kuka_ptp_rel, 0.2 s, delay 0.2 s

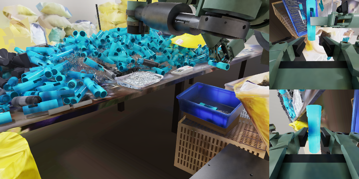R joints 111 -23 -105 -117 114 52 50, 339 -260 100, 17 80 -57, -12 -56 -82, 32. L joints -8 92 -10 -86 -95 50 -91, 301 -203 156, -15 -63 -76, -17 -75 64, 45. Camera -139 767 329, 71 -61 -35, -65 -76 0

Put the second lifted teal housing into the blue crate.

R: PTP_REL {A1 0.40, A2 -0.72, A3 -0.94, A4 0.90, A5 -1.12, A6 0.47, A7 -0.43}
R: GRIP(0.0)
L: PTP_REL {A1 0.00, A2 0.03, A3 0.00, A4 0.05, A5 -0.02, A6 -0.01, A7 0.02}
L: GRIP(43.0)
